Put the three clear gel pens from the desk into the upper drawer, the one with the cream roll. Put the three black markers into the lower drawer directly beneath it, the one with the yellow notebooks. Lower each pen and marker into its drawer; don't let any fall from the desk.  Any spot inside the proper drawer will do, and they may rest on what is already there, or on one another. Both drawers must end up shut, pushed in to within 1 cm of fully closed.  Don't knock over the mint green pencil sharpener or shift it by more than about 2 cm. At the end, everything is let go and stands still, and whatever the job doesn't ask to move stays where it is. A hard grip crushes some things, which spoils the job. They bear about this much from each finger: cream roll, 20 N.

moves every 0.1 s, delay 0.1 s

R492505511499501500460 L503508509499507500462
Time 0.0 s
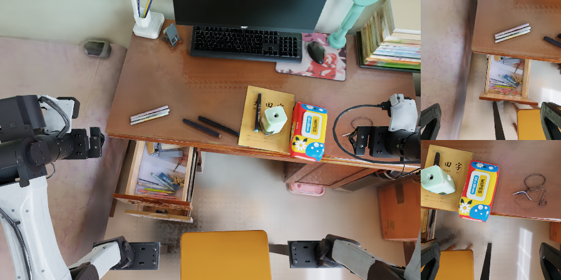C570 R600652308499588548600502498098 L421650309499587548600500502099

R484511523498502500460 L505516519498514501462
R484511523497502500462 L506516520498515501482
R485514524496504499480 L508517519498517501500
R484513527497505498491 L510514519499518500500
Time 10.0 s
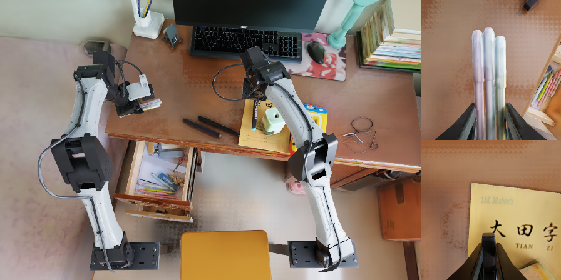C570 R541707372509593535599495488013 L441706359535593513532502405029

R500503500 L500504500
R500503500 L500503500
R500503500 L500503500
R500503500 L500503500
R500503500 L500504500
R500503500 L500504500
R500502500 L500504499
R500503500 L500504499
R488498496500494499490 L501505485
R476493493501487498490 L502507469
R476492493501487498490 L502503468
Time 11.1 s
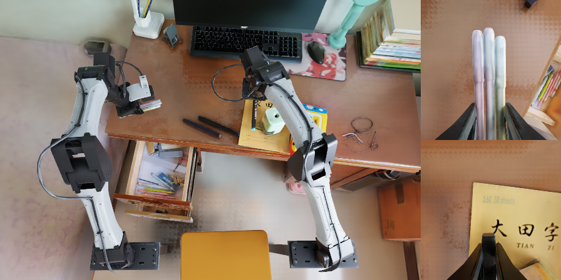C570 R539707371508593535599495491013 L441710355535593510532499405029

R473489492502485498490 L502491467
R475486494503484498490 L502489466504500500490
R475485495504483498490 L502494459
R474484494504482498490 L503500458
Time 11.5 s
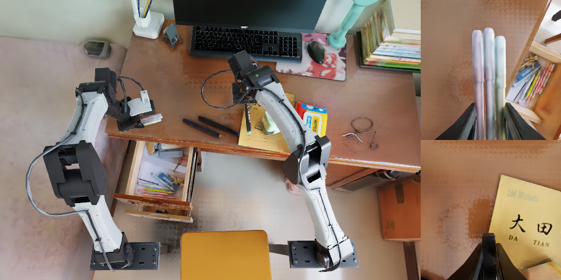C570 R530707369505592538599492506013 L442711344535593510532498405029

R473483492504481498490 L503505458
R474484492503481498490 L504507457501500500490
R475486492503481498490 L504511460501499500490
R474488494503481498490 L505515462501498500490
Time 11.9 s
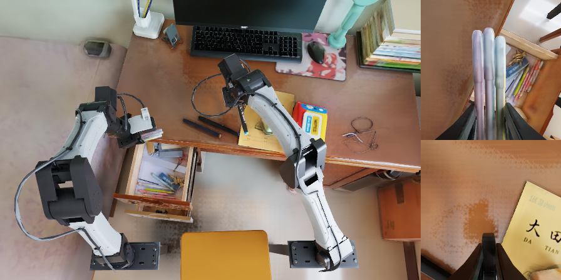C570 R522705366501591541597489523013 L443715331535593510532499405029

R475488494503481499490 L505518463
R475490494503481499490 L506524466500496500490
R474492495504480499490 L507528471500494500490
R476495494503480498490 L507529473499494500490
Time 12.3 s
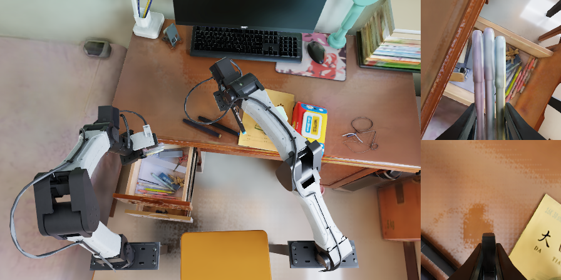C570 R515705365496590544591485539013 L444724321534593513535500406029

R477497493502480498490 L508532477498494500490
R477497494502480499490 L509534482498494500490
R478500494501480498490 L510537483497494500490
R479504493500480498490 L509544482495494500490
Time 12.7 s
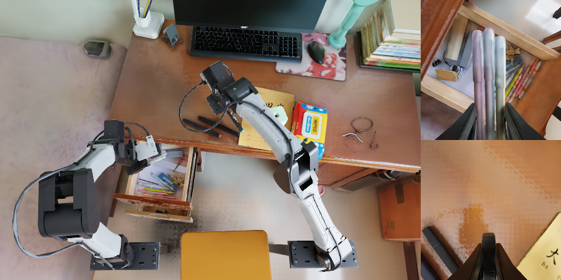C570 R509705364490589545582482554013 L445734318533593517541503409029

R478507495501479498490 L509549481494494500490
R477511496501479499490 L509548483494495500490
R479520495499479497490 L508547484494494500490
R480526494498479496490 L507546487495492500490
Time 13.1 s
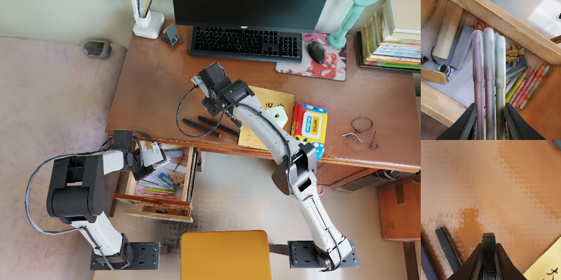C570 R503705364483587546571478567013 L447749317532593518545502411029

R480530495498479496490 L507543487495492500490
R482536496497482497490 L506543488496489499490
R484540497496484497490 L505544491498487499490
R488536496496488497490 L504536489497488499490
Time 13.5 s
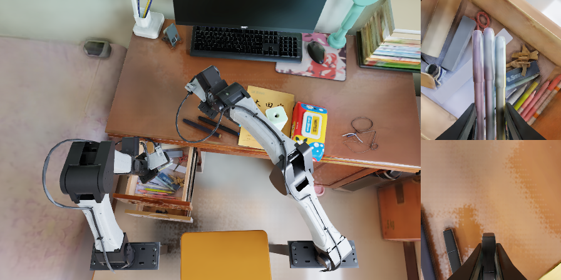C570 R499709363479588544559476577013 L447763319530592524554504416029

R491536497496491498490 L504533486495490499490
R491530498497494499490 L503529489497493500490
R494530496496496499490 L503527491498494500490
R496532494495497498490 L503518493498496500490
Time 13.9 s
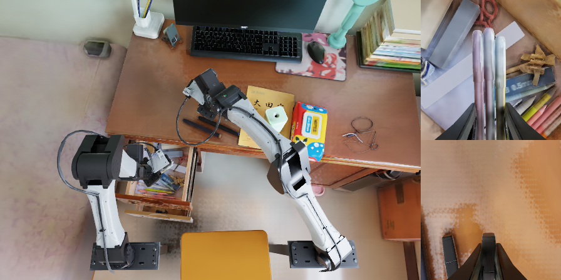C570 R497713364477587543555475580013 L447773318529593525561502421029

R497532494495497498490 L503514495
R497532494495497498490 L503512499
R498531494495497498490 L504513498
R498530494494497498490 L504512496
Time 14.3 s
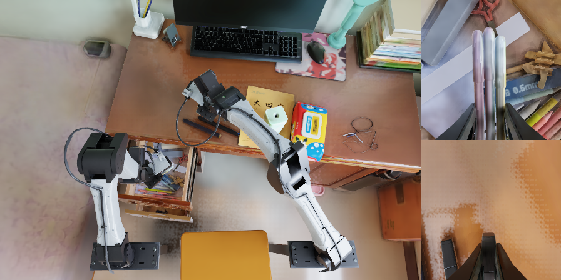C570 R497715364477587543554475580013 L447778317528593525563502422029

R498529493494497498490 L504510496
R498527494495497498490 L503509497
R498524495495497499490 L503509498
R498524494496497499490 L503509497
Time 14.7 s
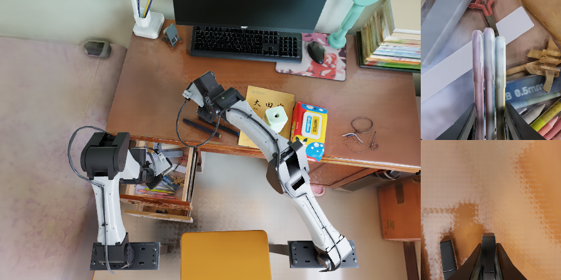C570 R497717364478588542554475580013 L447781317528593524563501422029

R498524494496498499490 L503506497
R499523493495498499490 L503503496
R498516495496498499490 L503501497
R497515495496498499490 L503501497
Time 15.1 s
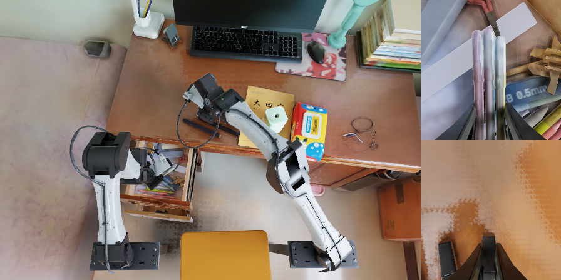C570 R497719364478588542554475581013 L447782317528593524563501422029

R497515496496498500490 L503501497
R496513497497498500490 L503501497
R496508499 L503501496
R497501500 L502502495
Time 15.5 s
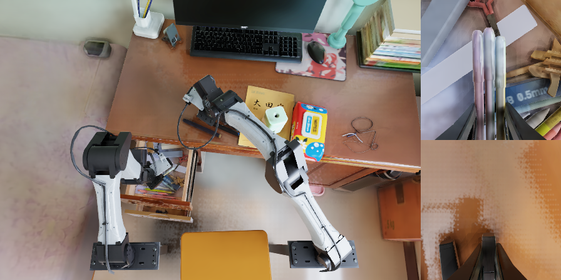C570 R497723362479590538552477582013 L448782318528593525563502422029

R498499500 L501502495
L500501495
L500501496
L500500497
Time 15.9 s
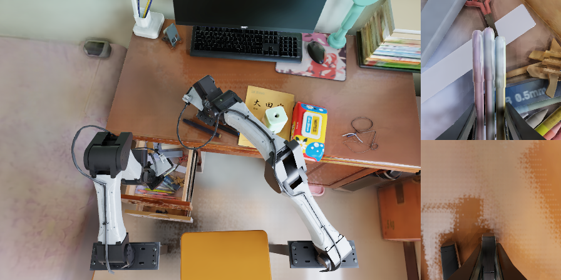C570 R497723362478590538552478582013 L448782317528593525563502422029

hold
hold
hold
hold
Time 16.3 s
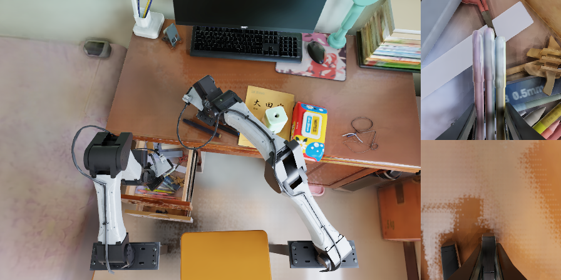C570 R497723362478590538552478582013 L448782316528593524563501422029

R500500500500500500514 L500500501500500500522
R500500500500500500513 L500500501500501500522
R500500500500500500510 L500500501500501500518
hold
hold
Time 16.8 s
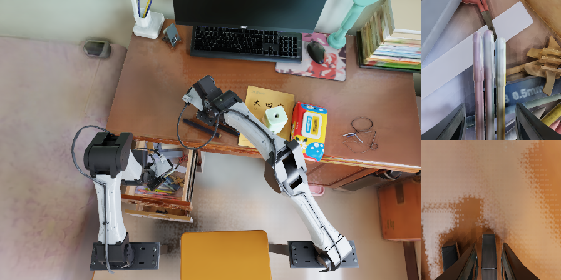C570 R497723362478590538552478583025 L448782316528593524563501422050

hold
R505484494 L500481500
R509469488 L500463500
R522453479500503501500 L501446496502503502460
R532438474501506502500 L502439497505505504460
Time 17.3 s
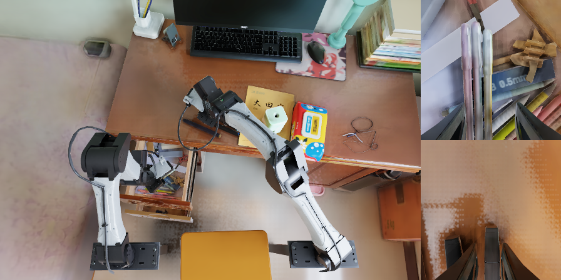C570 R500722358480592534551480583025 L448775313528594519563497422029

R535434478502508505500 L502447487503508506472
R536440484503509506500 L501457479502509507490
R537455485502509505500 L500463477501509508500
R533474490500509503500 L499473484502507507500
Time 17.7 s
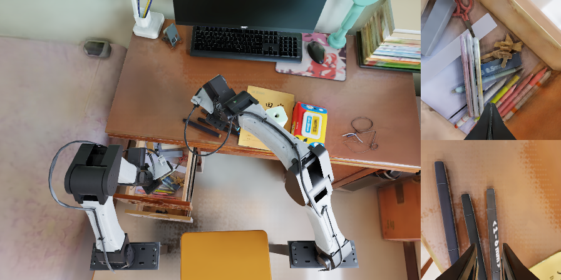C570 R507705350479590537555480581025 L449760305524596516556500417000

R534476490499509502500 L499474484502508507500
R536473487499509503500 L498474477501510509500
R541467484500510503500 L499470471501512510500
R534468489501509504500 L499477483503509508500
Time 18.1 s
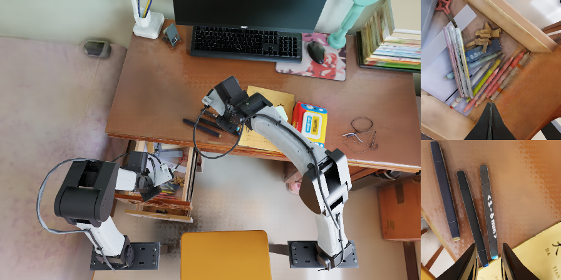C570 R516702345481591536561482578025 L450752297519598512548501412000

R534468488501509504500 L497484482501509508500
R537473483499509503500 L496488475498509509500
R542473479498510503500 L497488468497511510500
R533475486499509503500 L497490481500508507500
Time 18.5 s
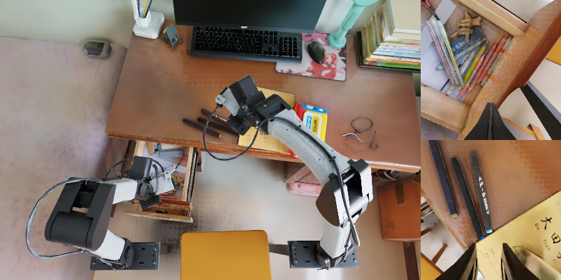C570 R525695341481591536566484573025 L450748288512599506538501408000

R533474485500509503500 L496500481501507507500
R535476481499509503500 L495509475499508507500
R542476477498510503500 L495514466498509508500
R533477485500509503500 L496509479500506506500
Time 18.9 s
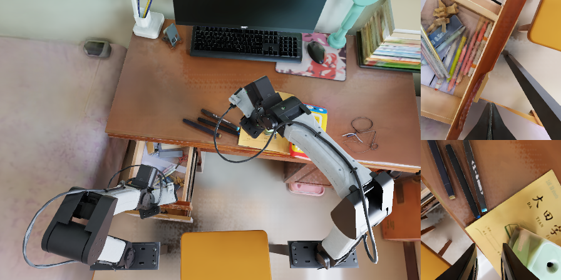C570 R534688336482592536571486569025 L450749279506600503529501404000

R533477483500509503500 L496517487500504505500
R535481479498509503500 L496526494501502505500
R541480475497511503500 L495534489499503505500
R532481483500509503500 L494524487498501505500
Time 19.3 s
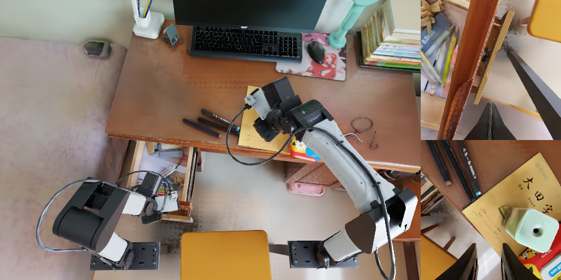C570 R543683331483592536576489564025 L451757277503600504523504403000

R531481482500511503500 L495516495500500503500
R534484478499513503500 L497513506504499502500
R540483475499515504500 L497515510505499501500
R542480474500518505500 L497510512505499501500
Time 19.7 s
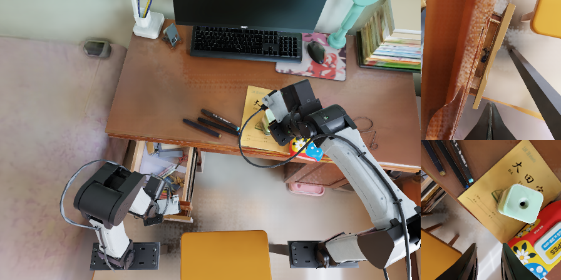C570 R552677325485592537582491556025 L450763277502600507522506403000

R542480473500520505500 L498505517507499501500
R537484475500519504500 L499502520508499501500
R537487475500520504500 L499502525509499501500
R539488473499521504500 L500502531512499500500
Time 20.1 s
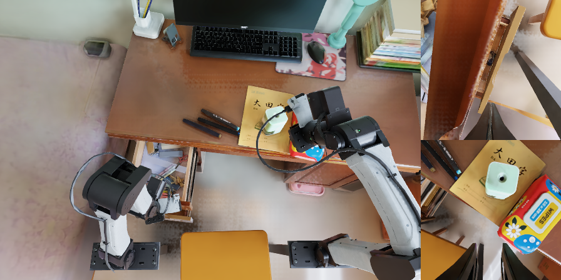C570 R562671318487591540591495541025 L451765279502599510522510403000

R537490475499520504500 L501500536513498499500
R536489475500520504500 L502501547517498499500
R537491474500521504500 L503503554520498499500
R528495479500516503500 L502502549518498500500
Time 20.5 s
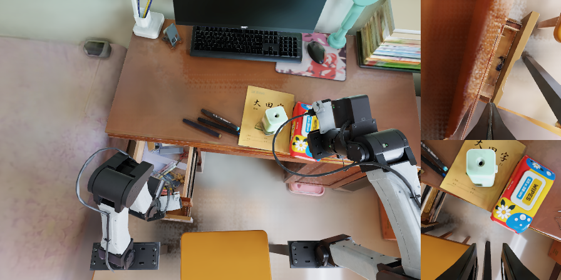C570 R573667311491591542597498523025 L452767286505598521522520404000

R517498487500511502500 L502501553519497500500
R510502491499506501500 L502502557521497500500
R509504493498505500500 L501501548517498500500
R508504493498504500500 L501500552519497500500
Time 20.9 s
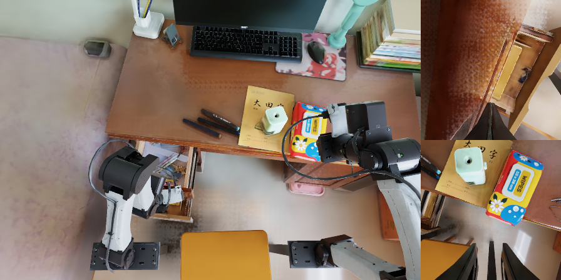C570 R575665310492590544598500517025 L454770297507593536523534409000

R507504493498504500500 L501500555521497500500
R507504493498504500500 L500499548518497500500
R506502495 L500497554519497500500
R504500497 L501498558522497500500
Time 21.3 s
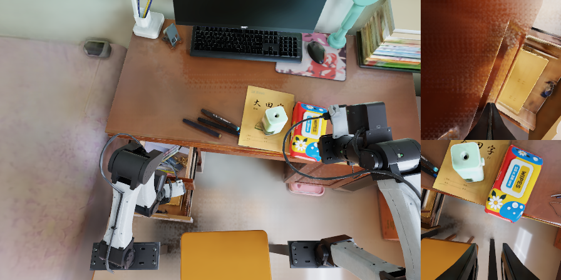C570 R577666309493591542599500515025 L455772307509587548524545414000

R502499498 L500497550519497500500
R501500498 L500496554520497500500
L500496557522497499500
L499495549518497500500
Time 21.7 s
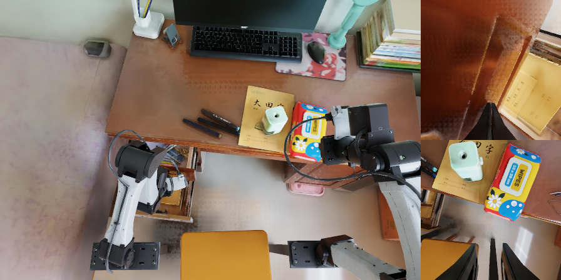C570 R577666308493590542599501514025 L457775318510578561524558422000

L499494552519497500500
L500493555522497499500
L499493547519497499500
L498491547516497500500
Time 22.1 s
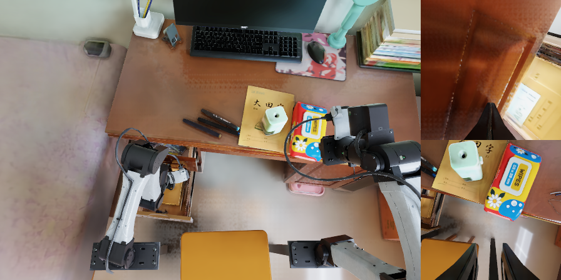C570 R577666308493590542599501514025 L458777329512568573526569432000

L498491545514497500500
L498491546515497499500
L497489537512497499500
L497488533510497500500
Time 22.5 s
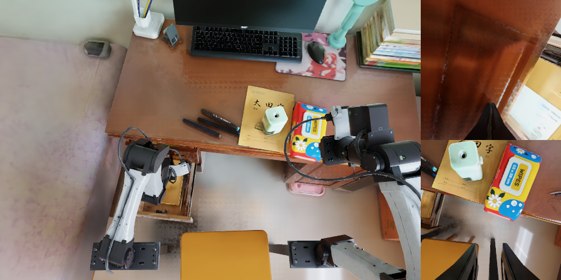C570 R577666308493590542599501514025 L459778337512561578526574438000

L497488531509497500500
L497489532509497500500
L497489530508497500500
L496489524507497500500
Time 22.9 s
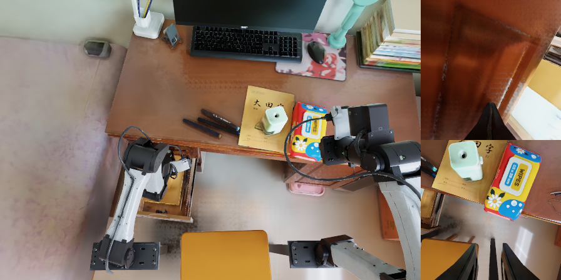C570 R577666308493590542599501514025 L460778342512558580527576441000

L496489523506497500500
L496489523506497500500
L496489525506497499500
L496488526506497499500
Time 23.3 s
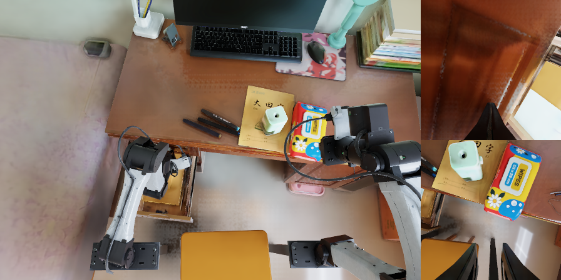C570 R577666308493590542599501514025 L460778344511558581527576441000

L496488524506498500500
L495488521506498500500
L495488518505498500500
L495488517505497499500
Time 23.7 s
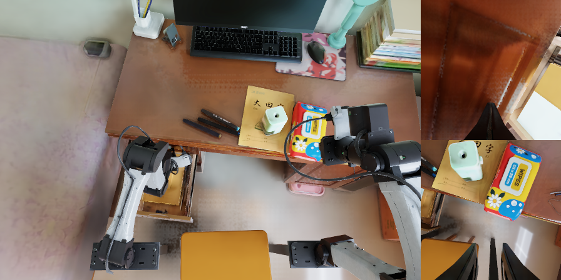C570 R577666308493590542599501514025 L460778346511558581526577441000

L495488518505497499500
L495487517506497499500
L496488516505498499500
L496489513505498500500
